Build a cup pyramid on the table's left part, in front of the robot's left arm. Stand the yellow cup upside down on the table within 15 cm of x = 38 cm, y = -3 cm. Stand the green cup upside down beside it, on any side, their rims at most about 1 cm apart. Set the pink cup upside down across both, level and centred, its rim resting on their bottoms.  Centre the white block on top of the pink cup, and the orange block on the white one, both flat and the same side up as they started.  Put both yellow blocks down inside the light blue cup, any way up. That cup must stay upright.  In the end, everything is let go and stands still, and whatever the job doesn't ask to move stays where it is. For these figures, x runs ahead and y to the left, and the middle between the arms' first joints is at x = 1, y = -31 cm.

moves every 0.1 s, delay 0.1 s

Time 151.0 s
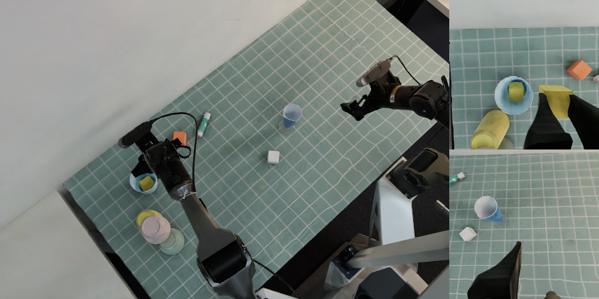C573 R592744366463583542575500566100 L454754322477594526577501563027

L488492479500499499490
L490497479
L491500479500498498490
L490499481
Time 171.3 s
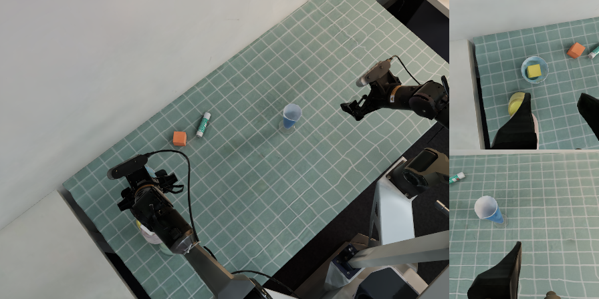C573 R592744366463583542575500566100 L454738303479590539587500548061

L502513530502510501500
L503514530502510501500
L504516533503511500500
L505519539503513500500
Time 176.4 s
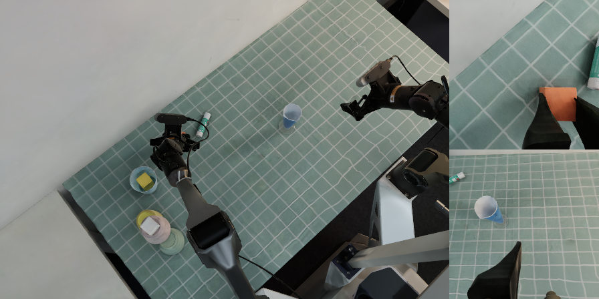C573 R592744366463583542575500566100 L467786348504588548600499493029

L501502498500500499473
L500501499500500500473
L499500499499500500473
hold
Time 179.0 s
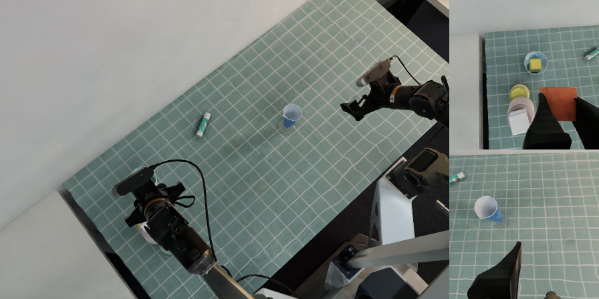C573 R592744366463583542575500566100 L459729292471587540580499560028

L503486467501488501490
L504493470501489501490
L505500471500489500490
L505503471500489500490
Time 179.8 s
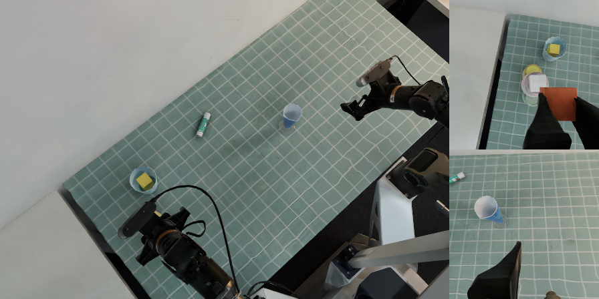C573 R592744366463583542575500566100 L463727275463587533565499576028

L499507497500498500490
L497506499
L497504499
L497505499500499501490
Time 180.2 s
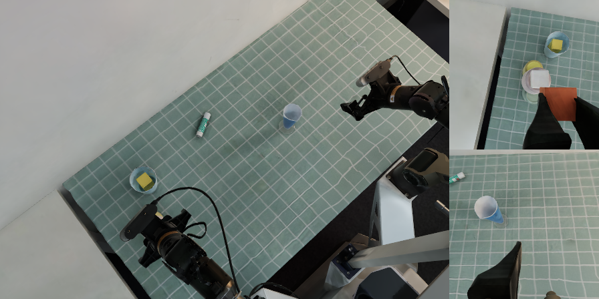C573 R592744366463583542575500566100 L463730274464588531564499577028

L497505499
L497502499
L496500500
L496498500
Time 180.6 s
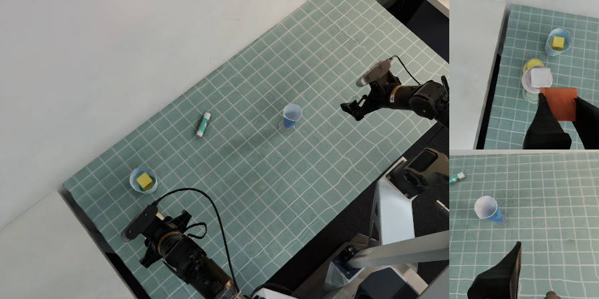C573 R592744366463583542575500566100 L464732274465589530564499577028

L496498500
L496498500
L496498500
L497498500
L498499499
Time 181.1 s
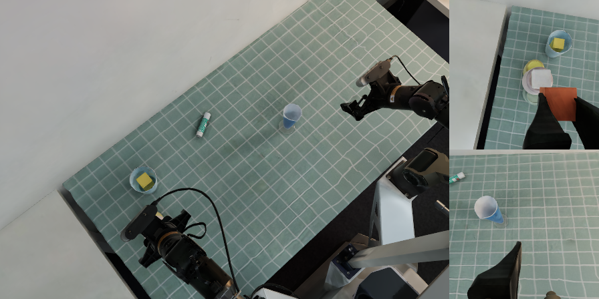C573 R592744366463583542575500566100 L463732274464588531564499577028

hold
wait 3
L493501504
L486502508
L481506511
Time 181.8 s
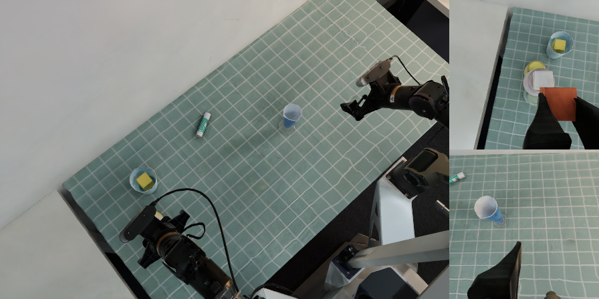C573 R592744366463583542575500566100 L462732274463588531563500578028

L478509513
L484512509
L491513507
L497511505
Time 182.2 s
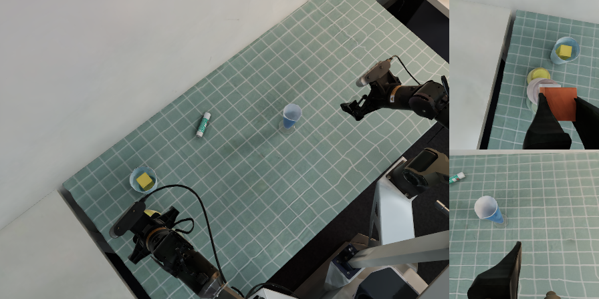C573 R592744366463583542575500566100 L455735276462587530563501578028

L500512504
L501509503
L501506503
L501505503
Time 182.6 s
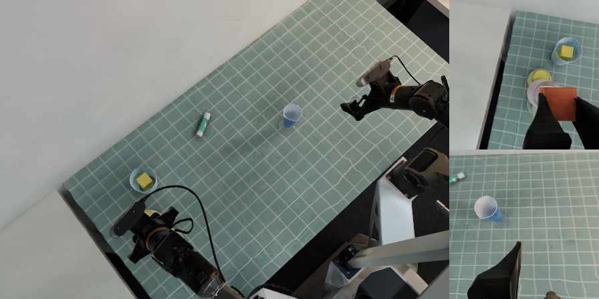C573 R592744366463583542575500566100 L455737276461587530563501578028

L501504503
L501504503500500498530
L501504503500500498530
L501503502500500498524
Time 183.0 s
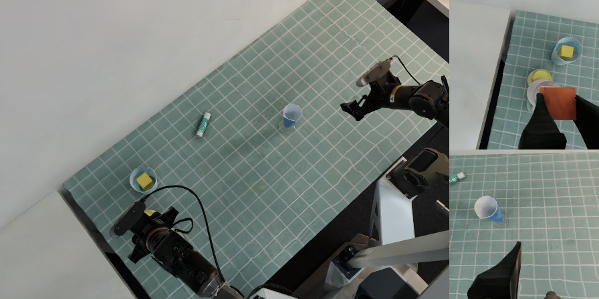C573 R592744366463583542575500566100 L455737276462587530563500578042

L500502502500500499506
hold
hold
hold
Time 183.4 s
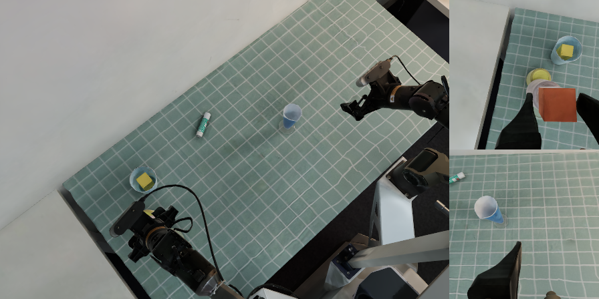C573 R592744366463583542575500566100 L455738277463588530563500578057

L501491499
L501483498
L505471495501500502500
L509464492
L521459483503500504540
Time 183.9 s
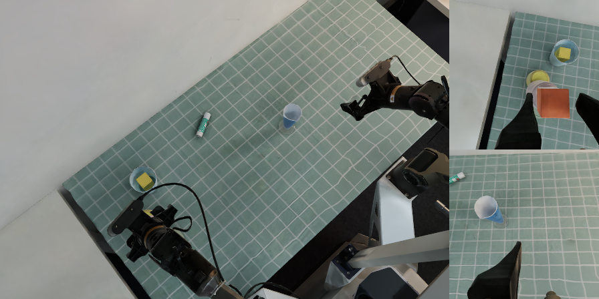C573 R592744366463583542575500566100 L455733277462587531562500578057

L532457474505500507540
L534467472506500507529
L529479475504500506510
L523490480502500504500
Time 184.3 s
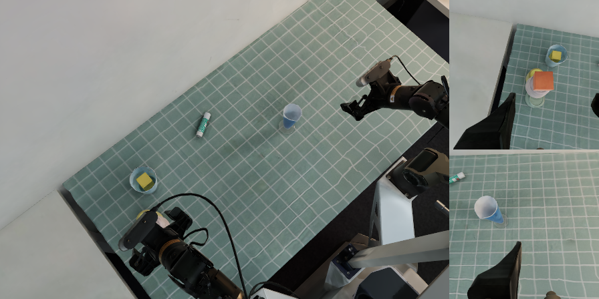C573 R592744366463583542575500566100 L463720270456582536562500578099

L519495484502500502500
L513497488
L511498490501500502500
L511499491
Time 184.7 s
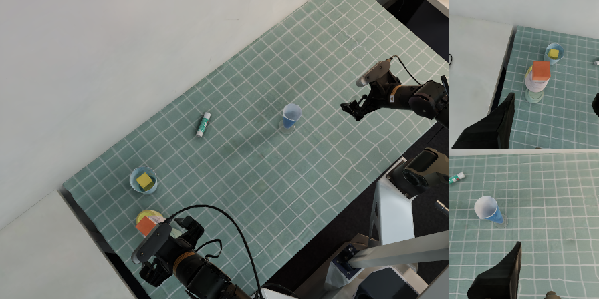C573 R592744366463583542575500566100 L469718266453580538563499578100

L511498491
L509497491501500502500
L510498491
L510499490500500502500
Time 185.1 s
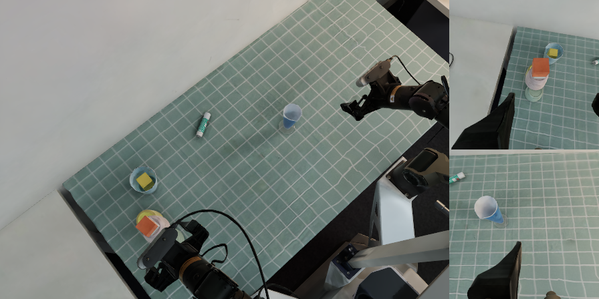C573 R592744366463583542575500566100 L471717264452579539563499578100

L508499492
L505500494
L504501496
L503501496
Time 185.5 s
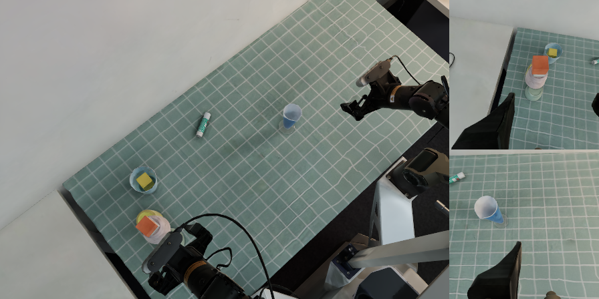C573 R592744366463583542575500566100 L472716263451578540563499578100

L503501496
L503501496
L503501497
L501501498
hold
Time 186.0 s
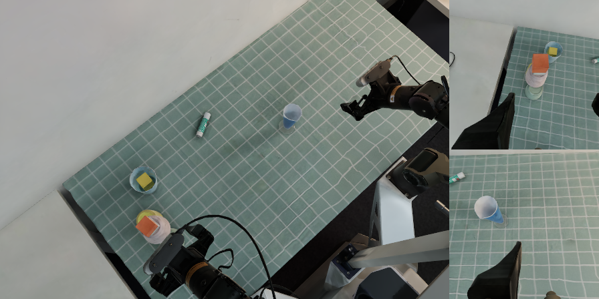C573 R592744366463583542575500566100 L473717262451578540563500578100

hold
hold
hold
hold
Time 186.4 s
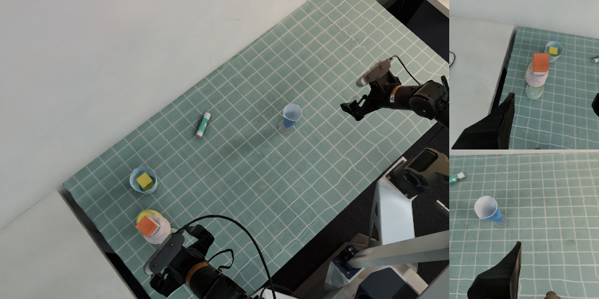C573 R592744366463583542575500566100 L473717262451578540563500578100

hold
hold
hold
hold
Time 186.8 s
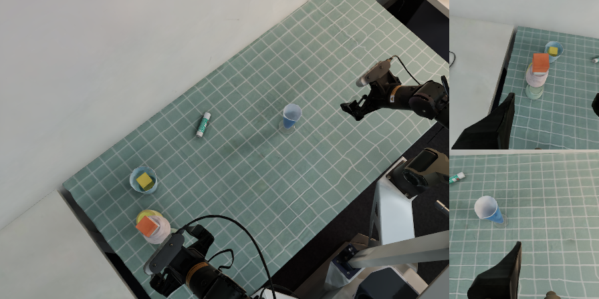C573 R592744366463583542575500566100 L473717262451578539563500578100

hold
hold
hold
hold
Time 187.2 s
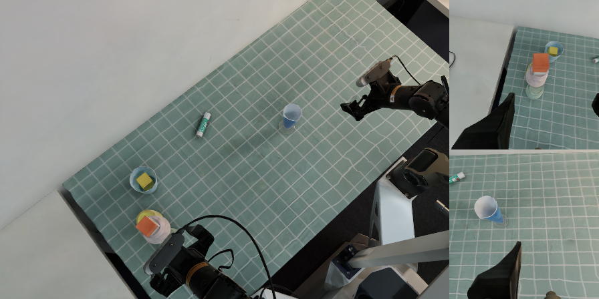C573 R592744366463583542575500566100 L473717262451578539563500578100

done
